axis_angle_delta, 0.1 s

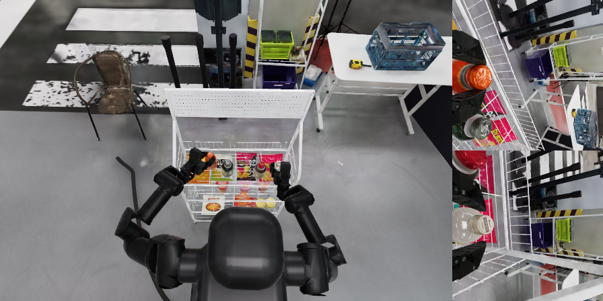R 585 -225 112, 87 -5 -50, -6 -100 1, 49. L 598 166 158, 76 -42 -50, -49 -87 0, 34. Camera -81 36 1362, 51 3 -86, 5 -100 -1

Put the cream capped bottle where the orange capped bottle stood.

right position: 0.0 0.1 0.0; rotation: 0.00 -0.95 0.33 0.1; gripper: 1.4
left position: 2.4 -1.9 -0.3; rotation: 0.01 0.05 -1.00 8.5; gripper: 1.4
